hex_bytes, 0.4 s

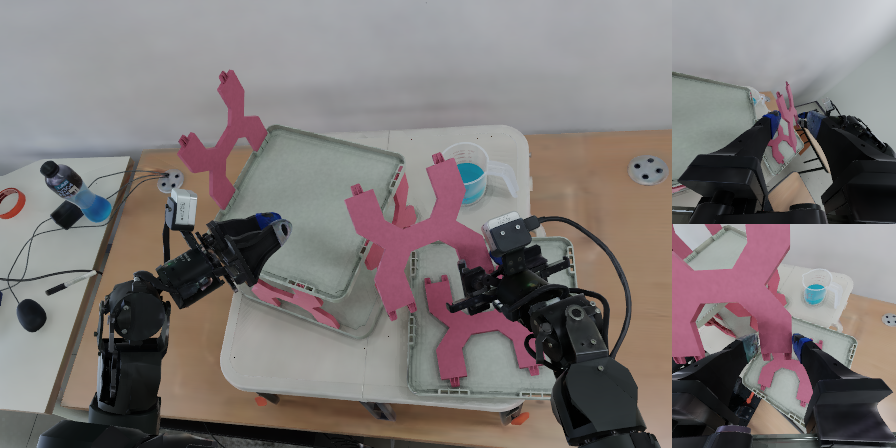R 16 767 346, -41 56 72, 91 20 37, 41. L -215 610 351, 80 16 57, 55 -56 -62, 34. Camera 993, -20 86 48, 97 23 0

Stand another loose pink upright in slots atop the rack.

BF8604903999ACC6CCFFF800800800800800800A2D
